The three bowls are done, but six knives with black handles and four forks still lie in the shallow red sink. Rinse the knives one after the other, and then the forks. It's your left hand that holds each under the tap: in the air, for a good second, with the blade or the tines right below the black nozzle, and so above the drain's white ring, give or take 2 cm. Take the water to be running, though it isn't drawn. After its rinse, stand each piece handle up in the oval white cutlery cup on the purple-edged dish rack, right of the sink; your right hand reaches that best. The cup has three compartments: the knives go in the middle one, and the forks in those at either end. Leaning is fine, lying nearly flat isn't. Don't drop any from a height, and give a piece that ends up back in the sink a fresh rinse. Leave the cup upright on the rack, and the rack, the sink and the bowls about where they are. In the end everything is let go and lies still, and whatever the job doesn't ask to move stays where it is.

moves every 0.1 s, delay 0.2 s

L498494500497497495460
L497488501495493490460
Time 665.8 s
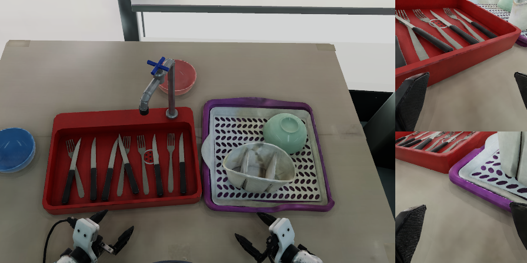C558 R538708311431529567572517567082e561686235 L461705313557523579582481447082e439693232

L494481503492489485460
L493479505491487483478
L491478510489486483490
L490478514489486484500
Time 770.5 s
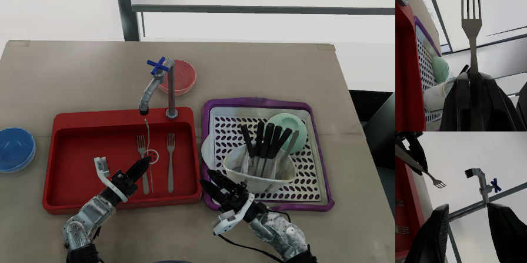C558 R508672328418480554531406512037e566678263 L478682345564490577508402480009e453694269

R471526499515490489500
R467525500515490489500
R465524501514491489500
R474518501510494492500
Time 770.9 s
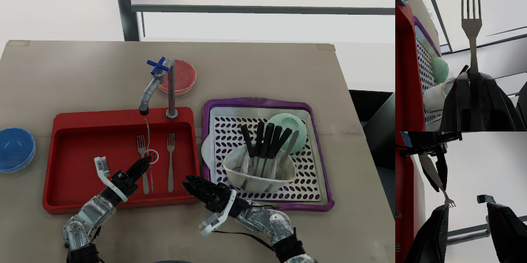C558 R497678327410482539518402495037e560680271 L478682345564490577508402480009e453694269

R477514503506496494500
R479509505504497496500
R477506505504497497500
R482505504503498498500
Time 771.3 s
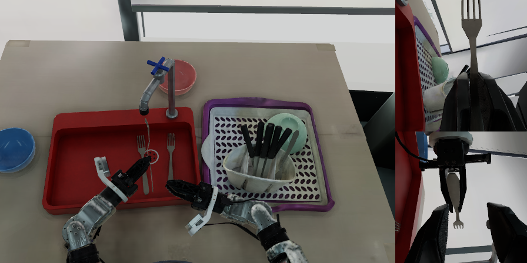C558 R487683328405487528509402484037e554680278 L478682345564490577508402480009e453694269

R488504503
R490502502501500500500
R491500503
R490499503
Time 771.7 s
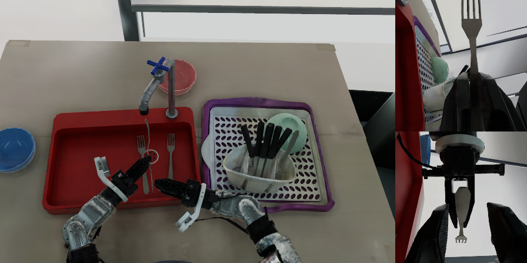C558 R481685329404489525506402480037e549679281 L478682345564490577508402480009e453694269

R491499503
R491499503500500500500
R491499503
R493499502
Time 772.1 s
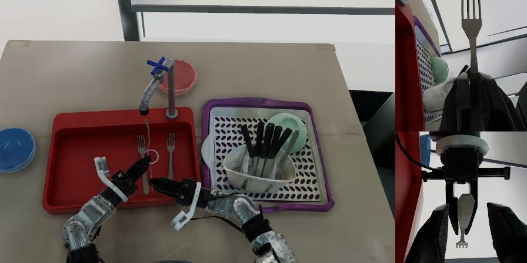C558 R478685329404489524506402479037e547679282 L478682345564490577508402480009e453694269

R496500501
R498499501
R498499501500500501463
R498499500500500501463
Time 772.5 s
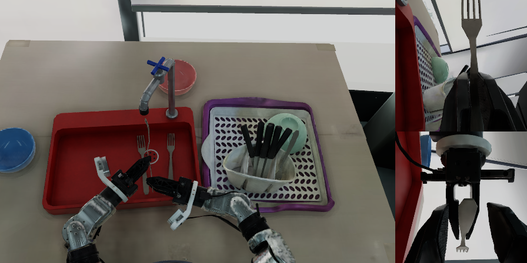C558 R476685330404490524505402479037e545679283 L478682345564490577508402480009e453694269

R498498500500500501477
R499498500500500501487
R499498499500500501487
R499498499500500501487
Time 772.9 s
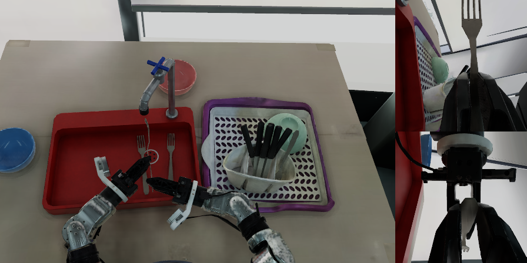C558 R476685330404490525505402479014e545679283 L478682345563490577508402480009e453694269

R499498499
hold
hold
hold
L500500500500500500528
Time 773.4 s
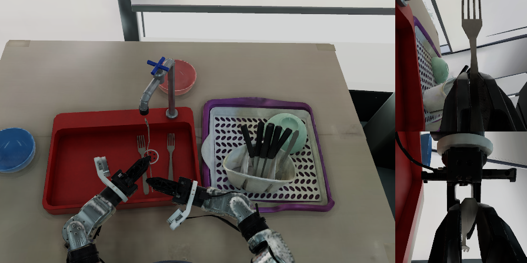C558 R476685330404490525505402479014e545679283 L478682345563490577508402480009e453694269

L500500500500500500528
L500500500500500500520
R502501502
R502501502
R502501502
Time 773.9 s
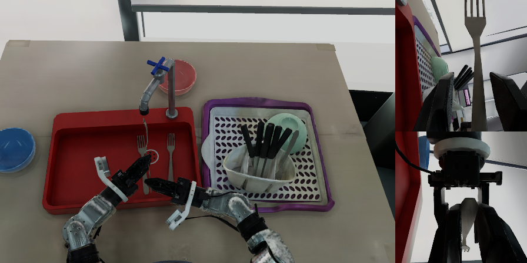C558 R476685329404489524506402479014e545679283 L478682345564490576508402480034e453694269

R502501502
R510496501494503503490
R517490499488504506490
R523483497484505511490 L499504501499499505500
R523478496482505513490 L498507502498498510500
R524477497482505514490 L497512503497497515500
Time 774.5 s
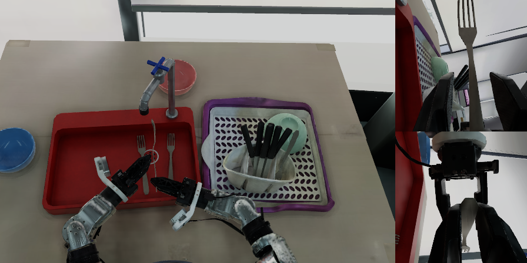C558 R479685330405489528507401485014e547680281 L478682345564490576508402480034e453694269

R525475498482505514490 L497514504496497518500
R526476499482505514490 L497515504496497520500
R526476500481506514490 L497514504496497520500
R526478500481505514490 L497515504496497520500
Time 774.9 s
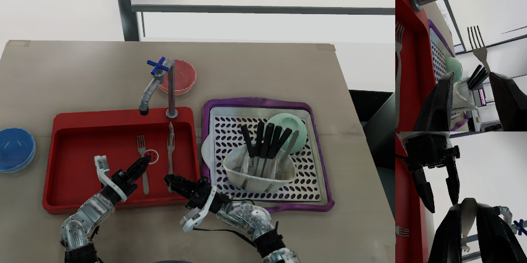C558 R489678329410482540523403509014e554683274 L477685346562502578524404484034e452694269

R526478500481505514490 L496515504496497520500
R527479500481505514490 L495515505496496520500
R526480500481505514490 L495515505495496520500
R527480501481505514490 L495515505495496519500
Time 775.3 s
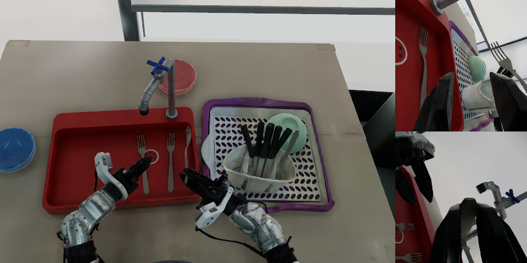C558 R497672330416479550537411526014e558684268 L476689347558517579542410488034e451693270

R526481502481504514490 L494514505495497520500
R527482502481504515490 L494514506495497520500
R527483502480504515490 L493514507495497520500
R527483502480504514490 L493515507495496519500
